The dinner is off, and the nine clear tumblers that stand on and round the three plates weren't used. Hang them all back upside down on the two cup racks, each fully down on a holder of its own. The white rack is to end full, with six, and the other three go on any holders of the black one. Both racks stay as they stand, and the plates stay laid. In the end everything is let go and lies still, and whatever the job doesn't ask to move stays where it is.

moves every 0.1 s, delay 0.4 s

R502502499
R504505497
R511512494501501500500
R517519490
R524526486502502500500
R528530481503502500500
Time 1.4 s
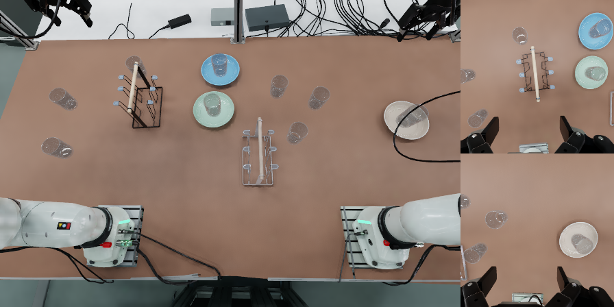C571 R641637388500599485600500504088e640566280 L389613383500600498600500492089e379562269

R531530477504502500500
R531529474504502500500
R530528473504503500500
R529528473504503500500
R529529474505504500500
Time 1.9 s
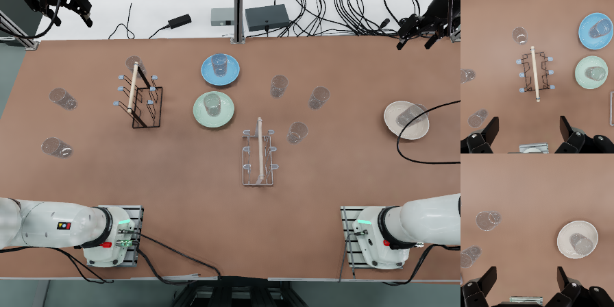C571 R647646387500599485600500500088e641565279 L389613383500600498600500492089e379562269

R529529474505504500500
R529529474504505499500
R529529474504505499500
R529528476504505499500
R529528476504506499500
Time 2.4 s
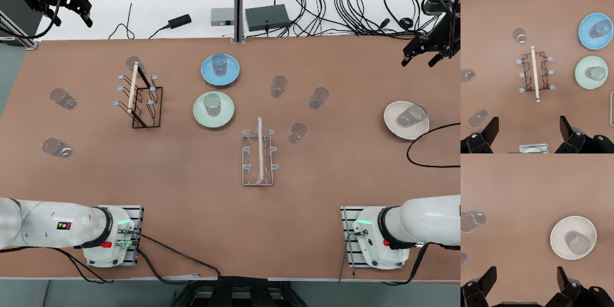C571 R659658380499599488600500494088e642564273 L389613383500600498600500492089e379562269

R529528476504507499500
R529528476504507499500
R529528477504508499500
R528528477504509499500
R528528478504510498500
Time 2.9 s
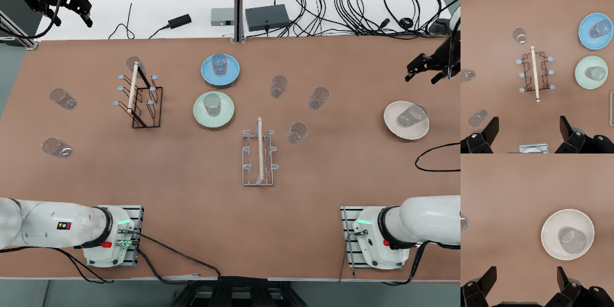C571 R669671373498600491599501486088e644563270 L389613383500600498600500492089e379562269

R527528479504511498500
R526530480504512498500
R526531481504513498500
R518522486503510499500
R516522488502509499500
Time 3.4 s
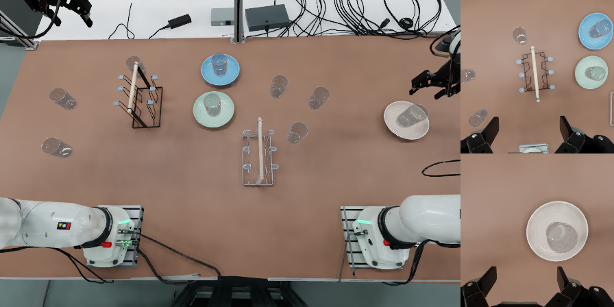C571 R680683366498600494597500475088e645563269 L389613383500600498600500492089e379562269

R514521491502509499500
R514521493502509499500
R511517495502507500500
R509515496501506500500
R507513497502506500500
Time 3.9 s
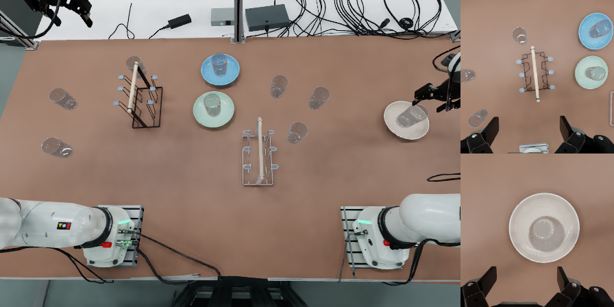C571 R688693360499600497593500464088e647563269 L389613383500600498600500492089e379562269

R506512498502506500500
R505511498502506500500
R505510497502505500500
R504508498502505500500
R504508498502505501500
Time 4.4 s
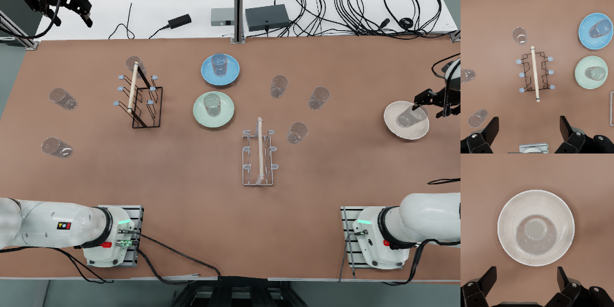C571 R692699358500600498591499459088e648564272 L389613383500600498600500492089e379562269

R504509498502505501500
R503508499502504501500
R503506499501503500500
R501503500
hold
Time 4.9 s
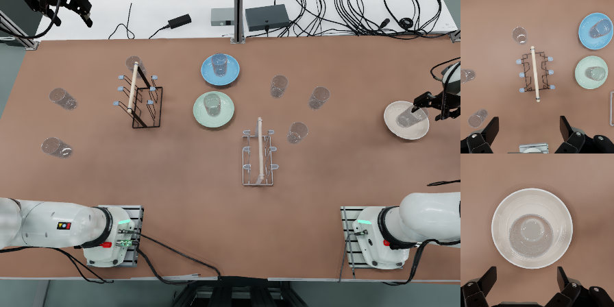C571 R694702357500600499590499456088e649565274 L389613383500600498600500492089e379562269

hold
hold
hold
hold
hold
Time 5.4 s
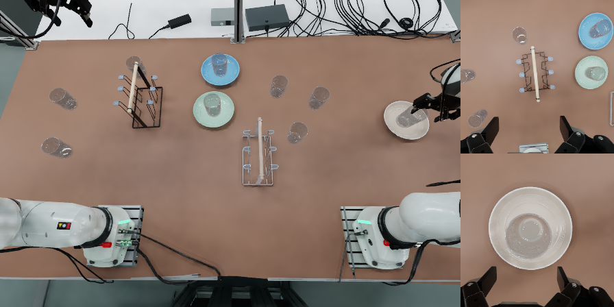C571 R694703357500600498589499455088e649565275 L389613383500600498600500492089e379562269

hold
hold
hold
hold
hold
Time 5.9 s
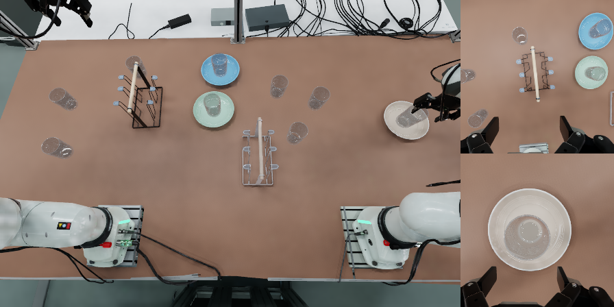C571 R695703357500600499588499453088e650565275 L389613383500600498600500492089e379562269

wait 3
R500504500
R500509501
R501516504
R503522507
R507527513
R511531518
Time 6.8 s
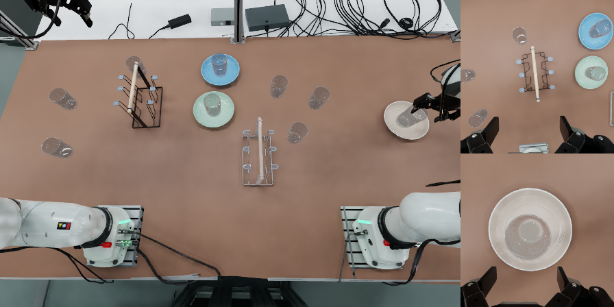C571 R694704357500600500588500453088e650565275 L389613383500600498600500492089e379562269

R514528523 L504501500500500498500
R517525527 L507502499500500497500
R517519526 L519504499499500492500
R516514524500497500500 L529507498499499487500
R512508517500497500500 L540510498499499483500
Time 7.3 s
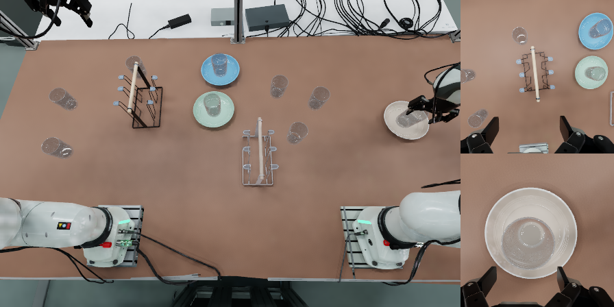C571 R695711359500600500587500451088e651567281 L389613383500600498600500492089e379562269

R509505512500497500500 L545512498499499481500
R506502508500497501500 L547512497499498479500
R504501506500496501500 L548512496499498479500
R504501506500496500500 L548511495500498479500
R504501505499496500500 L548510494500498480500
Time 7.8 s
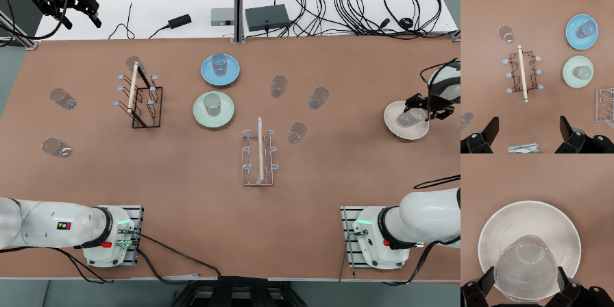C571 R698716365500600500587500450088e653571289 L399615383514599497599486492089e379562269

R504501505499497500494 L549510492500499480500
R503502503499498500494 L549509491501500480500
R501502501499499501489 L549508490501500480500
R500501499499500501495 L548508489501500481500
R500499498499500501482 L548507489501499481500
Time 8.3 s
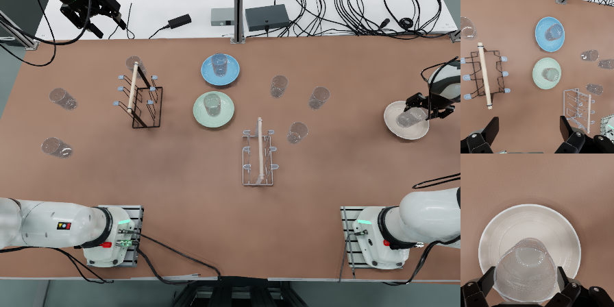C571 R699716366500600501588500452088e654572290 L415620383536593495593464496089e379562269

R499498498499500500484 L548507489502499482500
R499498498500500500460 L548507488502499482500
R500498498500500500460 L548507488502499483500
R499492498500500500460 L548506488502499483500
R499487498 L547506489502499483500
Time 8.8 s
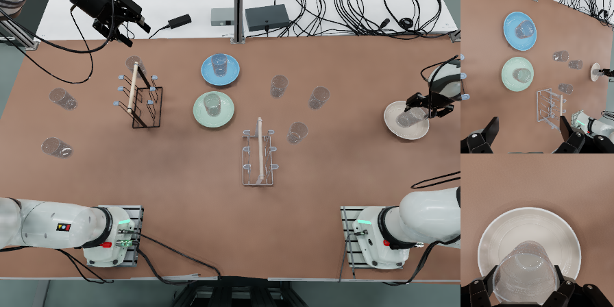C571 R699717367500600500588500453080e654572291 L434624382557582494582442498089e379562268

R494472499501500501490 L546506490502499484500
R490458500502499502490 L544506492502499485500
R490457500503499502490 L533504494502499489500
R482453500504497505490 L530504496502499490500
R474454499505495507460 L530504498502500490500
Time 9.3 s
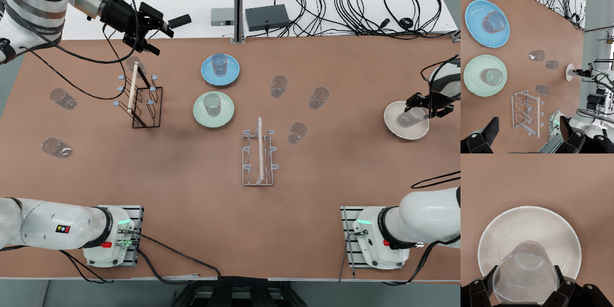C571 R699716367499600499589500453080e654572290 L454629380575566495566425499089e381562268

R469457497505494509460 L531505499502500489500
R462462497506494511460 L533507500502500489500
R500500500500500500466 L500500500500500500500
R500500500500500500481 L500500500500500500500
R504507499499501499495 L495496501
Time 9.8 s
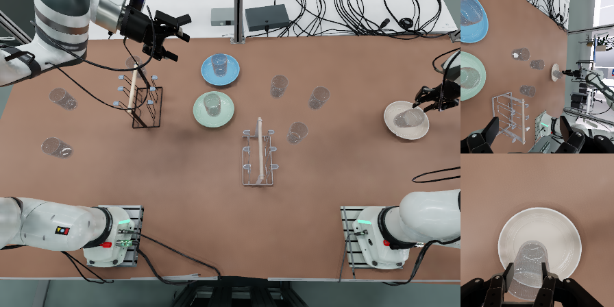C571 R695703368493600502590507456039e652568283 L465630378582557495557418500089e382562268

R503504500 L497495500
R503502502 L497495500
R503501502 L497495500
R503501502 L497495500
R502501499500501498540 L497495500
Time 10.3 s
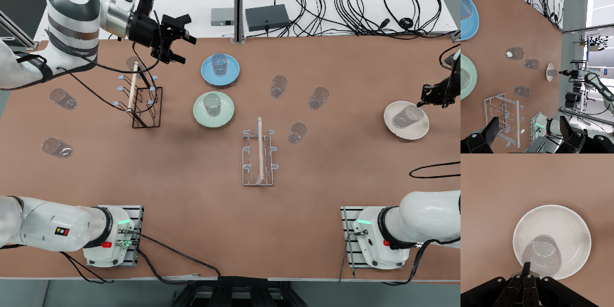C571 R691698368487599503590513459000e651567279 L469632377584554495554416500089e383563270

R502501497500501497540 L497496499
R500501489500501496540 L497496499
R499502481499502494540 L498497498
R498504474498503492540 L498498497
R496504470498504491540 L499499497
R493502471499504492536 L499501497
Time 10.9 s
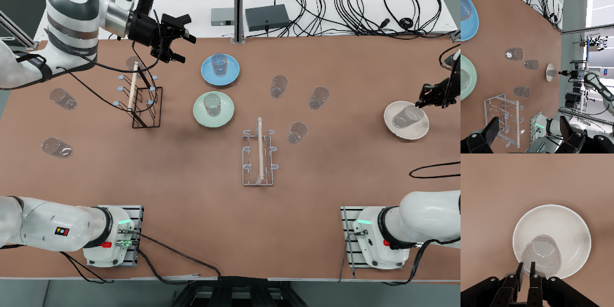C571 R691699368487599503590513459021e651567279 L469631378584554496554416500089e383563270

R492498477500504494524 L499502498
R493498481501503494511 L499502498
R494499484501503494500 L499502499
R495501485500503494500
R494503485500503495500
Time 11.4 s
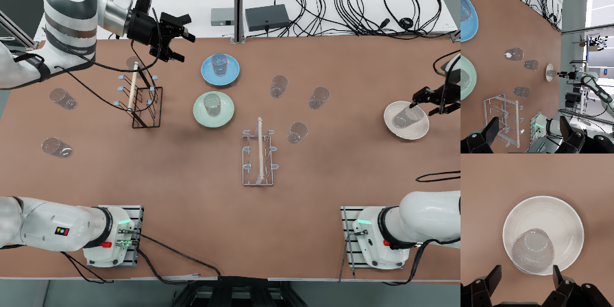C571 R691702362494600500590506456088e650566277 L469631377584554496554416499089e383563269

R494502487500502495500
R495502489501502496500
R495501490501502496500
R495500491501502496500
R495498492501502496500
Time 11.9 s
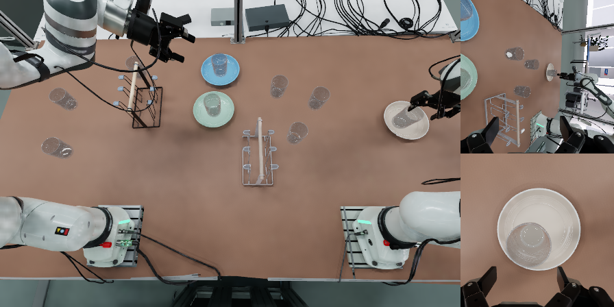C571 R691703359497600499589502454088e649565275 L468631377584554495554416500089e383563269

R495497493501501497500
R495496494501501497500
R495496494501501497500
R495496494501501497500
R495496494
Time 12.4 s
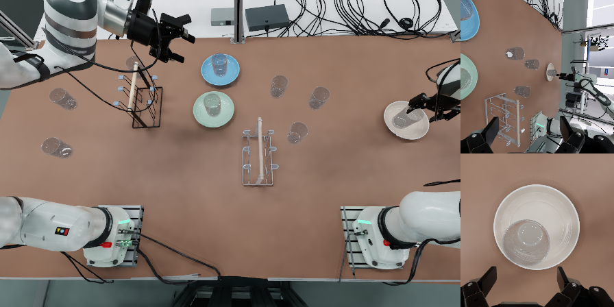C571 R691705357499600499589501454088e649565275 L468631377584554495554416500089e383563269

R495497495
R498497497
hold
hold
R503502501
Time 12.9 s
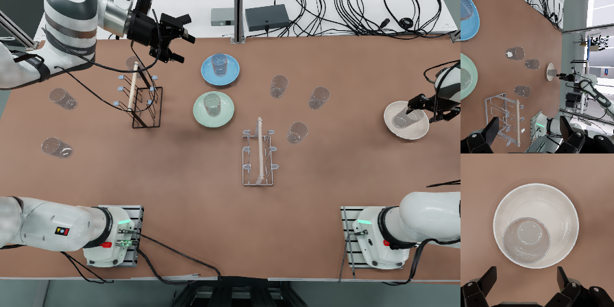C571 R690704356501600499588499453088e649564274 L468631377584554495554416500089e383563269

R503502501
R502502501
R502502501
R501502502
R501502502
R501502502
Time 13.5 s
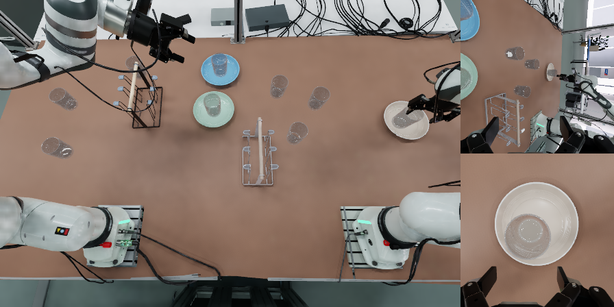C571 R689703356501600500588499453088e648564272 L468631377584554495554416500089e383563269

R501502502
R501502502
R501502502
R501501502
R501501502
R502500502
R501500502
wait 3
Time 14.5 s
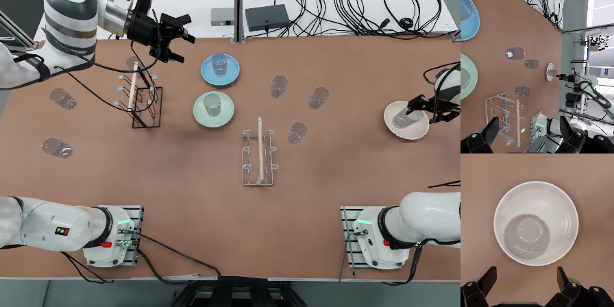C571 R689704356501600500588499453088e648564272 L468631377584554495554416500089e383563269

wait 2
R500503501
R500507502500499501500
R501514505
R503519508
R506525514
R508528519
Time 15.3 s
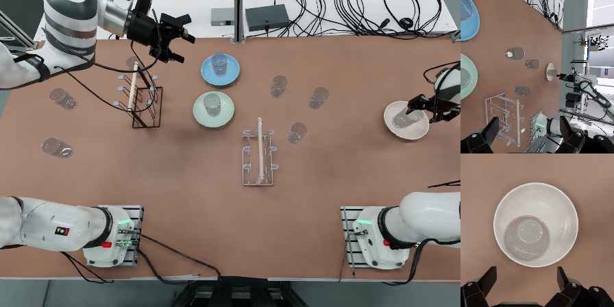C571 R690704356502600500588498453088e648564273 L468631377584554495554416500089e383563269

R509526522
R509524525
R507517523501500503500
R506512520502500503500
R502506514502500503500
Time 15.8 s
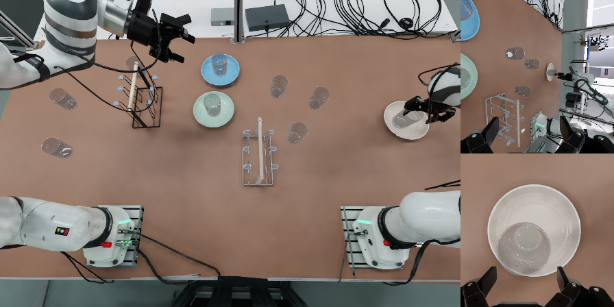C571 R692711359503600499588497453088e650567280 L468631377584554495554416500089e383563269

R499502509502499503500
R497499505502499503500
R496498503502500503500
R496499502501500503500
R496499501501500503500
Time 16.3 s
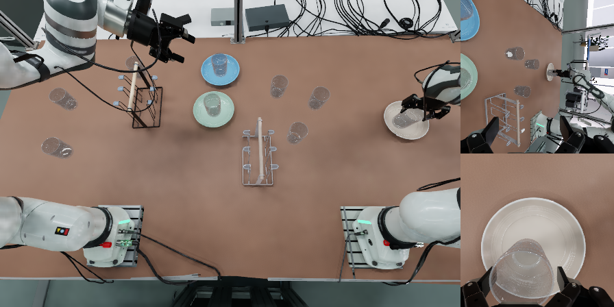C571 R696717365503600499588497453088e653571289 L468631377584554495554416500089e383563269

R496499501501500502494
R498499500501500502494
R499498499500500501489
R500498499500500500495
R500498499500500500482
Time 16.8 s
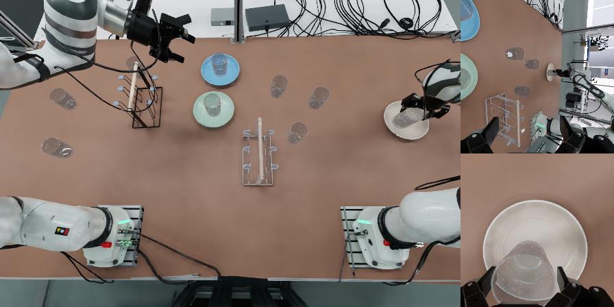C571 R695717366501600500588499453088e653571290 L468631377584554495554416500089e383563269

R499498499500500500484
R499498499500500500460
R499498499500500500460
R499492499500500500460 L504500500
R499486499 L507501500500500498500
